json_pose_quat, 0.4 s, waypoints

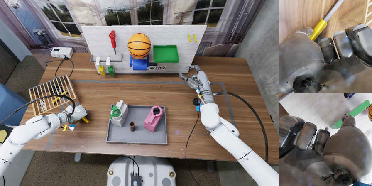R 661 -215 230, 63 65 -42, -72 70 0, 45, tips -61 -132 236, -57 -186 238, -27 -138 139, -6 -140 136, 14 -147 129. L 497 353 15, 28 36 -89, 85 -53 6, 16, tips -57 143 235, -58 170 236, -27 136 142, -7 138 139, 12 145 130. Camera 152 3 853, 52 1 -85, 2 -100 -1
{"right": {"position": [0.661, -0.215, 0.230], "rotation": [0.495, -0.328, 0.777, 0.208], "gripper": 0.045, "thumb": [-0.061, -0.132, 0.236], "index": [-0.057, -0.186, 0.238], "middle": [-0.027, -0.138, 0.139], "ring": [-0.006, -0.140, 0.136], "little": [0.014, -0.147, 0.129]}, "left": {"position": [0.497, 0.353, 0.015], "rotation": [0.088, -0.847, -0.478, -0.216], "gripper": 0.016, "thumb": [-0.057, 0.143, 0.235], "index": [-0.058, 0.170, 0.236], "middle": [-0.027, 0.136, 0.142], "ring": [-0.007, 0.138, 0.139], "little": [0.012, 0.145, 0.130]}}

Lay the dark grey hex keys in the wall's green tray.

{"right": {"gripper": 0.047, "index": [-0.057, -0.185, 0.238]}, "left": {"position": [0.495, 0.353, 0.013], "rotation": [0.090, -0.848, -0.477, -0.213], "gripper": 0.035, "thumb": [-0.061, 0.135, 0.237], "index": [-0.060, 0.176, 0.238]}}
